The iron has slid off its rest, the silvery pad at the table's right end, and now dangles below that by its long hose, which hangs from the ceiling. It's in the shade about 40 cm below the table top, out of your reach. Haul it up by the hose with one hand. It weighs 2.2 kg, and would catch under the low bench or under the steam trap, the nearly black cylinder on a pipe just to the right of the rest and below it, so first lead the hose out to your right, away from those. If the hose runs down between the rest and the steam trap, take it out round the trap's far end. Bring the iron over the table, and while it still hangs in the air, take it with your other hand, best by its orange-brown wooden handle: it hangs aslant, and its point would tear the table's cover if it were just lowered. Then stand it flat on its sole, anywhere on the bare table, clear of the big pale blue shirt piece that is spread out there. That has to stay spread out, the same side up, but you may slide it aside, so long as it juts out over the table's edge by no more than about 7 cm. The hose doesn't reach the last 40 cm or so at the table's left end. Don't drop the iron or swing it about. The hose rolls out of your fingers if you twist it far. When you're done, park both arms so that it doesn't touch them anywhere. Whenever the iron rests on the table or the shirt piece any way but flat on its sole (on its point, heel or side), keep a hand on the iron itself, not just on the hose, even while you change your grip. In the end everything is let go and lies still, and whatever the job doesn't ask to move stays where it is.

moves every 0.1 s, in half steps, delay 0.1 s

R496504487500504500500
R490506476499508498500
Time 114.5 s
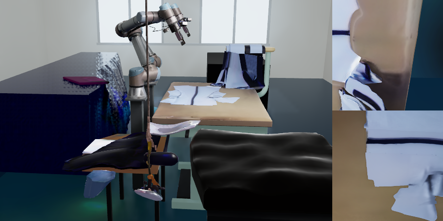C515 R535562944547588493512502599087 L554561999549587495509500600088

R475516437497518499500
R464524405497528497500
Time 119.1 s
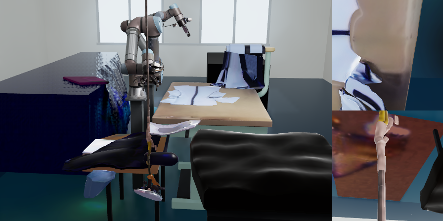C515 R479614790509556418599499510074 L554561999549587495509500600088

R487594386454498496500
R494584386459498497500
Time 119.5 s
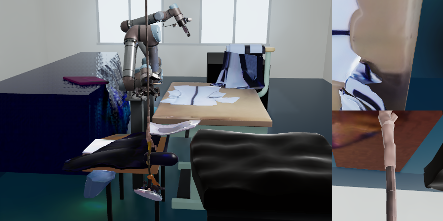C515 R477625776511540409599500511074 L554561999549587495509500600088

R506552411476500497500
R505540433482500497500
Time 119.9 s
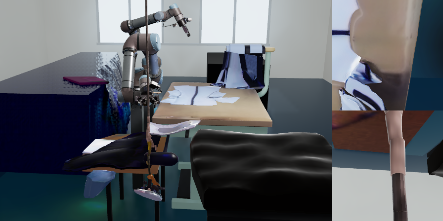C515 R477632765511530405599500512074 L554561999549587495509500600088

R504510482
R503506491
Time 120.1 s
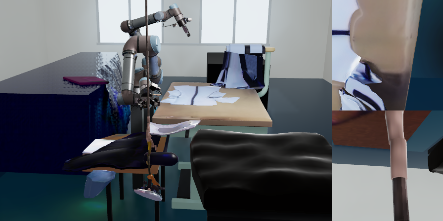C515 R478633763511528405599500512074 L554561999549587495509500600088

R503504497
hold
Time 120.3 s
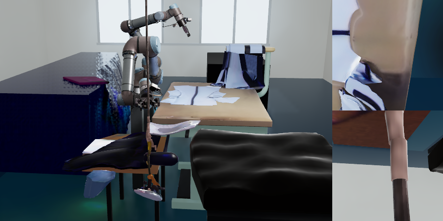C515 R478633762511528405599499512074 L554561999549587495509500600088

hold
hold
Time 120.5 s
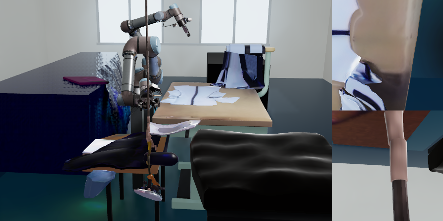C515 R478633762511528405599499512074 L554561999549587495509500600088

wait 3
R500500500501500502460
R500500500501500502460
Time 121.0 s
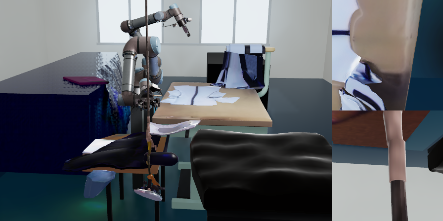C515 R478634762511528405599499512074 L554561999549587495509500600088

R500500500501500502460
hold
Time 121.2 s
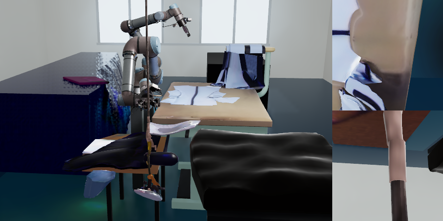C515 R478634762511528405599500512070 L554561999549587495509500600088

R500498500500500500460
R500496500500500500460
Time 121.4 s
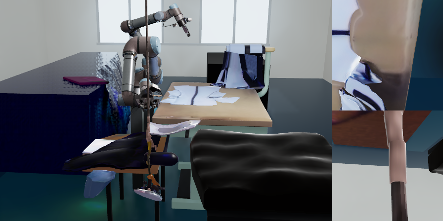C515 R478634762511528405599500512044 L554561999549587495509500600088

R500496500499500498464
R500496500499500498466
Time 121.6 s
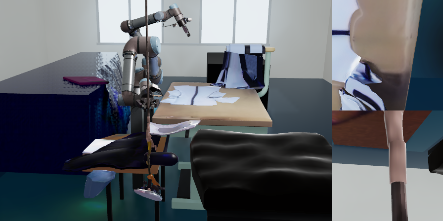C515 R478634762511528405599500512033 L554561999549587495509500600088

R500498500500500500468
R500500500500500500479
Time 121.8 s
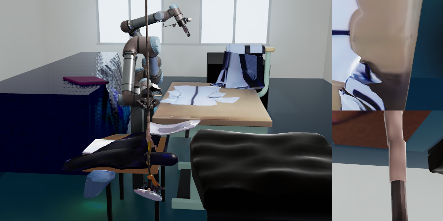C515 R478634762511528405599500512016 L554561999549587495509500600088

R500500500498500501488
R500500500498500501488
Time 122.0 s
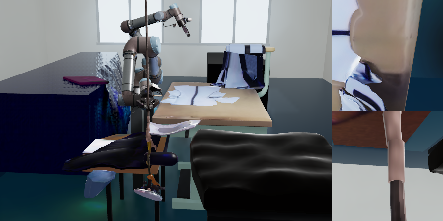C515 R478634762511528405599500512012 L554561999549587495509500600088

R500500500498500501488
hold
hold
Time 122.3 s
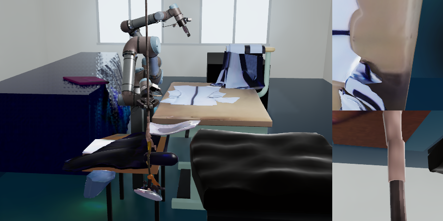C515 R478634762511528405599500512012 L554561999549587495509500600088

hold
hold
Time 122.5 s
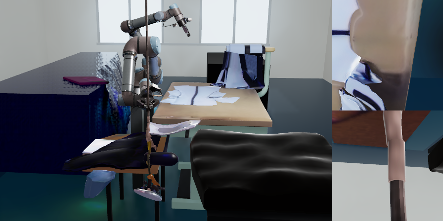C515 R478633762511527405599500512012 L554561999549587495509500600088

hold
hold
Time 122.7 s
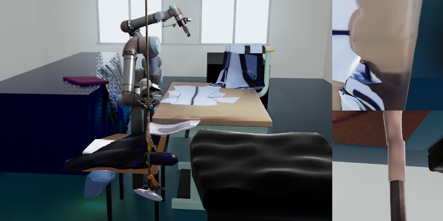C515 R478633762511527404599500512012 L554561999549587495509500600088

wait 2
R499500498
R501498496
R501496489
R503496484
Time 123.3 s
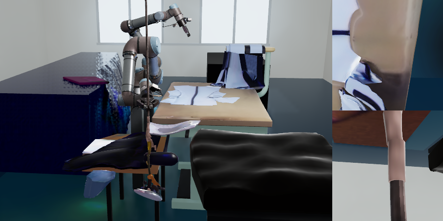C515 R478633762511527404599500512012 L554561999549587495509500600088

R504492475
R506490468
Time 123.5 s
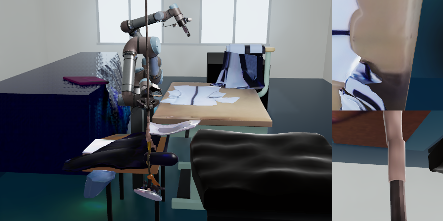C515 R478633761511528405599500512012 L554561999549587495509500600088

R507486458
R508484449
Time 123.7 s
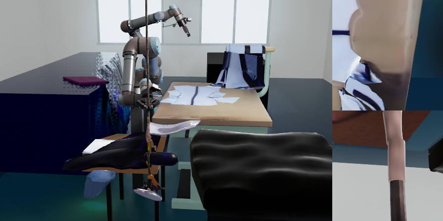C515 R479633759511528405599500512012 L554561999549587495509500600088

R509480440
R511476431
